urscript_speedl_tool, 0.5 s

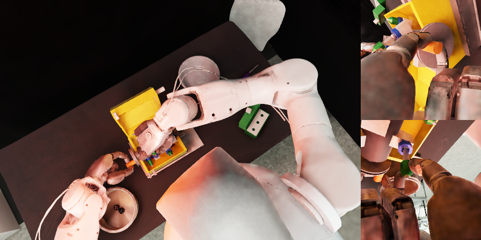R -88 851 127, -4 99 -13, 97 7 21, 14, tips -48 -82 193, -46 -103 195, -28 -77 96, -8 -81 89, 10 -88 81. L -178 906 93, 64 76 11, -57 37 73, 14, tips -49 81 192, -48 104 192, -29 79 95, -10 81 92, 9 87 81. Camera 1038, 0 96 27, 100 0 0

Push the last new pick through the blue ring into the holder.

speedl(in_tool([0.001, 0.002, 0.021, 0.00, 0.00, 0.00]), a=5) # right
rq_move(255) # right
set_thumb([0.000, 0.000, 0.000]) # right
set_index([0.000, 0.000, 0.000]) # right
set_middle([0.000, 0.000, 0.000]) # right
set_ring([0.000, 0.000, 0.000]) # right
set_little([0.000, 0.000, 0.000]) # right
speedl(in_tool([0.000, 0.000, 0.000, 0.00, 0.00, 0.00]), a=5) # left
rq_move(255) # left
set_thumb([0.000, 0.000, 0.000]) # left
set_index([0.000, 0.000, 0.000]) # left
set_middle([0.000, 0.000, 0.000]) # left
set_ring([0.000, 0.000, 0.000]) # left
set_little([0.000, 0.000, 0.000]) # left
